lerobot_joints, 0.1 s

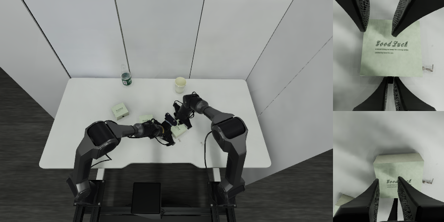R joints 25 115 -76 11 50 76, 351 -109 66, 4 18 -98, -84 -52 -13, 26. L joints -51 120 -67 1 10 2, 297 -60 24, 31 -41 -86, -79 -61 0, 9. Camera -118 -26 941, 52 -2 -85, 1 -100 3
{"right_j1.pos": 24.8, "right_j2.pos": 115.3, "right_j3.pos": -76.5, "right_j4.pos": 10.6, "right_j5.pos": 50.4, "right_j6.pos": 75.9, "right_grip.pos": 26, "left_j1.pos": -50.9, "left_j2.pos": 120.1, "left_j3.pos": -66.5, "left_j4.pos": 0.8, "left_j5.pos": 9.9, "left_j6.pos": 1.7, "left_grip.pos": 9}

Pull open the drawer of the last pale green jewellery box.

{"right_j1.pos": 24.8, "right_j2.pos": 115.3, "right_j3.pos": -76.5, "right_j4.pos": 10.6, "right_j5.pos": 50.4, "right_j6.pos": 75.9, "right_grip.pos": 25, "left_j1.pos": -48.2, "left_j2.pos": 120.5, "left_j3.pos": -67.0, "left_j4.pos": -20.9, "left_j5.pos": 11.1, "left_j6.pos": 29.9, "left_grip.pos": 6}
